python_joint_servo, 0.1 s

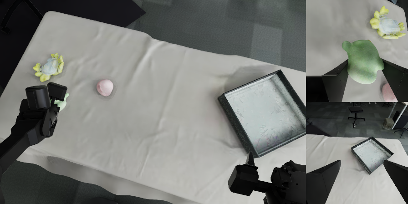R joints 0 71 71 -37 -1 -2, 370 -248 337, 80 1 -59, 3 -100 2, 86. L joints 17 112 61 -3 -11 -66, 431 415 68, 50 35 -79, 87 -15 48, 54. Camera 269 -3 844, 32 8 -94, 25 -97 0
right.servo_j([-0.002, 1.235, 1.243, -0.645, -0.015, -0.033])
right.gripper.move(0.086)
left.servo_j([0.300, 1.955, 1.070, -0.055, -0.191, -1.154])
left.gripper.move(0.054)

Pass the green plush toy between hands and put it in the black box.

right.servo_j([0.035, 1.299, 1.164, -0.434, -0.040, -0.077])
left.servo_j([0.199, 1.926, 1.182, -0.215, -0.113, -0.990])
left.gripper.move(0.013)
